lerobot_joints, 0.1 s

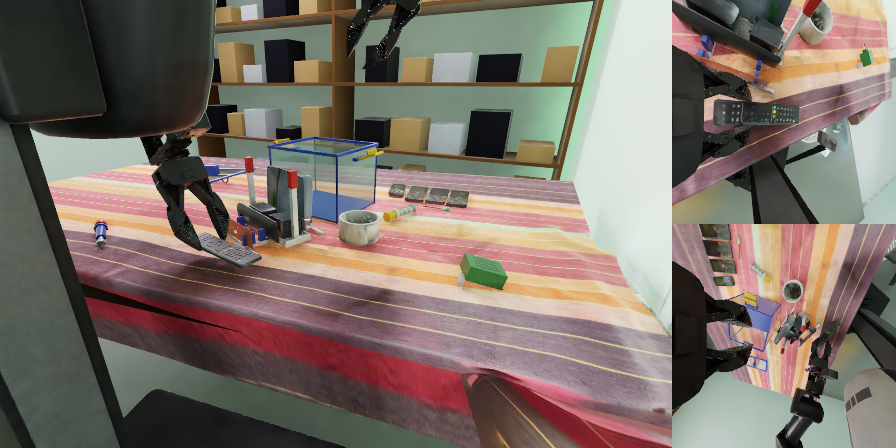R joints 22 -121 -23 -99 23 -66 5, 375 -225 365, 6 58 -81, -13 81 57, 33. L joints 101 141 55 -134 48 40 1, 142 0 39, -16 -48 -86, -95 32 0, 47. Camera -361 -415 321, 88 28 -38, 31 -95 0
{"right_j1.pos": 22.4, "right_j2.pos": -120.9, "right_j3.pos": -22.7, "right_j4.pos": -99.3, "right_j5.pos": 23.4, "right_j6.pos": -65.9, "right_j7.pos": 5.3, "right_grip.pos": 36, "left_j1.pos": 100.9, "left_j2.pos": 141.4, "left_j3.pos": 54.6, "left_j4.pos": -134.4, "left_j5.pos": 48.4, "left_j6.pos": 40.4, "left_j7.pos": 0.5, "left_grip.pos": 51}

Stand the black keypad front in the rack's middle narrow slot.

{"right_j1.pos": 22.4, "right_j2.pos": -120.9, "right_j3.pos": -22.7, "right_j4.pos": -99.3, "right_j5.pos": 23.4, "right_j6.pos": -65.9, "right_j7.pos": 5.3, "right_grip.pos": 36, "left_j1.pos": 98.0, "left_j2.pos": 139.8, "left_j3.pos": 54.4, "left_j4.pos": -134.9, "left_j5.pos": 45.6, "left_j6.pos": 37.7, "left_j7.pos": -0.9, "left_grip.pos": 2}
